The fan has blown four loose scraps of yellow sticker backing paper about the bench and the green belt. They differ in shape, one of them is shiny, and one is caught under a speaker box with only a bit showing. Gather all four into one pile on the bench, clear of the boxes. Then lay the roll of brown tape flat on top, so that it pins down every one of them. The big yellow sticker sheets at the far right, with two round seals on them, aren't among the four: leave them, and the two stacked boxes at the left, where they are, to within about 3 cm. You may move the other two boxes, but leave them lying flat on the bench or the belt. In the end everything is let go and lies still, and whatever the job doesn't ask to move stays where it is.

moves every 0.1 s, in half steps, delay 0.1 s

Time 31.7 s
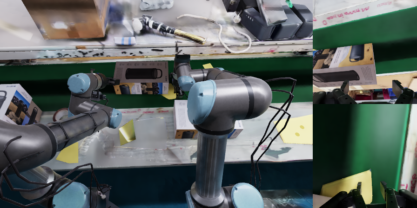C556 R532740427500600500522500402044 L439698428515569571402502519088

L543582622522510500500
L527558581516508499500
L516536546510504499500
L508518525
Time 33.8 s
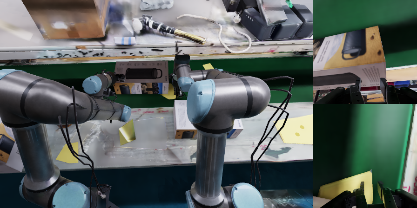C556 R532742428500600500523500403032 L444711444519562576403500524044

R502514502500498500500 L498508502
R502512502 L500506502
R502512502
R502512500
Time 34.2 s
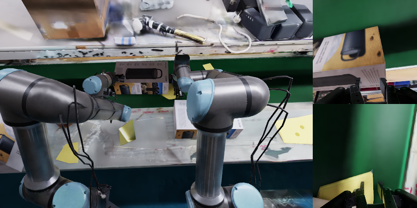C556 R532743428500600500524500403032 L444712445519562576403500524044

R502512500
R502512498
R502510498
R502510498
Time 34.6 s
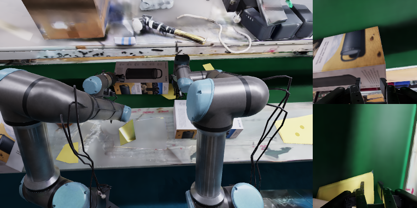C556 R532744428500600500524500403032 L444712445519562576403500524044

R502510498
R502508498
R502508498 L500500502
R502508498
R502506498
R502504498
R502502498
R502500498
R502498498 L500502500
R502496498
R502494498
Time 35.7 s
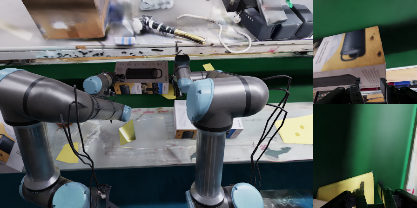C556 R532744428500600500524500403032 L444712445519562576403500524044

R502494500
R502494500500500500468
R502496502500500500468
R502498502500500500468
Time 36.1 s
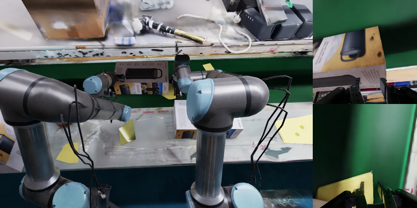C556 R532744428500600499524499403032 L444712445519562576403500524044

hold
R502500502500500500478
R500500500500500500492
R500500500500500500492
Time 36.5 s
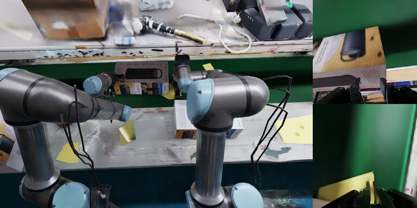C556 R532744428500600499524499403009 L444712445519562576403500524044

R500500500500500500492
hold
hold
hold
hold
hold
R500502500 L500502500
R500504500
R500506500 L500502502
R500500500 L500500500
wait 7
R500498500 L500504500
R500496500 L500510500
R498490496500514500492 L500510500
R497484494500528500492 L500510500
R495478489500542500492 L500508500
R491476485500552500492 L500506500
R488474483500556500492 L500504500
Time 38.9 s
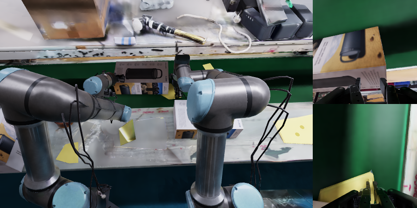C556 R532742427500600499515499401009 L444713445519562577403500524044

R486474481500558500492
R482476478500560500492
R476476476502560500492
R470480475502558500492
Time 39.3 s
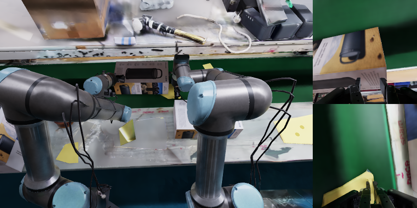C556 R530739425500600499488499401009 L444714445519562576403500524044

R466482475502554500492
R468484479500546500492
R468486479500538500492
R468488479500534500492
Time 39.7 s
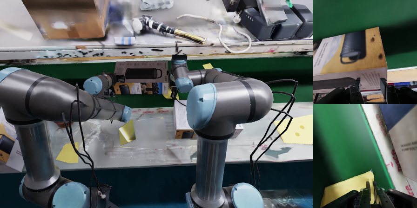C556 R527737422500600499467499406009 L444714445519562576403500524044

R468490479500530500492
R470492481502526500492
R474494481502522500492
R475496484502518500492
